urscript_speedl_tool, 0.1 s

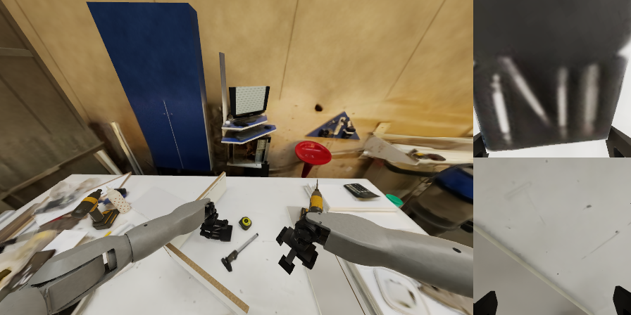R 225 617 213, -1 100 0, -71 0 71, 88. L -150 800 392, -1 100 -3, -19 -4 -98, 87. Base. Camera 821, 0 58 82, 100 0 0

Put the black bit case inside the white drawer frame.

speedl(in_tool([0.000, 0.000, 0.000, 0.00, 0.00, 0.00]), a=5) # right
rq_move(1) # right
speedl(in_tool([0.004, -0.005, 0.007, 0.00, 0.00, 0.00]), a=5) # left
rq_move(84) # left
set_base([0.000, 0.000, 0.00])
